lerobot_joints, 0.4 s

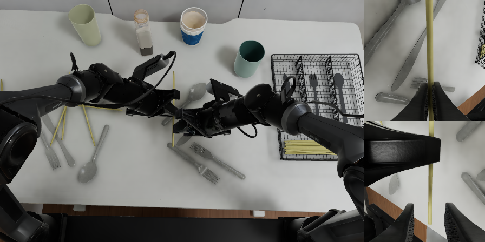R joints 31 98 -46 65 39 -23, 231 -15 132, -1 69 -73, 0 -73 -69, 28. L joints -26 109 -56 -69 41 27, 285 12 109, 1 -68 -74, 1 -74 68, 4. Camera -1 -1 845, 33 -1 -94, 1 -100 2
{"right_j1.pos": 30.6, "right_j2.pos": 97.6, "right_j3.pos": -46.4, "right_j4.pos": 65.4, "right_j5.pos": 38.7, "right_j6.pos": -22.9, "right_grip.pos": 28, "left_j1.pos": -25.9, "left_j2.pos": 108.5, "left_j3.pos": -55.5, "left_j4.pos": -69.1, "left_j5.pos": 40.7, "left_j6.pos": 27.2, "left_grip.pos": 4}

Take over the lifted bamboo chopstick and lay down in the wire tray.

{"right_j1.pos": 34.2, "right_j2.pos": 103.2, "right_j3.pos": -47.7, "right_j4.pos": 71.8, "right_j5.pos": 34.2, "right_j6.pos": -28.3, "right_grip.pos": 28, "left_j1.pos": -25.9, "left_j2.pos": 108.5, "left_j3.pos": -55.5, "left_j4.pos": -69.1, "left_j5.pos": 40.7, "left_j6.pos": 27.2, "left_grip.pos": 0}
